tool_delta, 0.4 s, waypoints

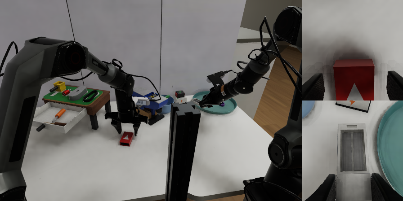R 241 411 688, -33 73 60, 86 -3 52, 32. L -92 465 557, 1 100 7, 98 0 -18, 59. Camera 498, 0 50 87, 100 0 0

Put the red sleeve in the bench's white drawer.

R500500500500500500469 L499499520501498501501
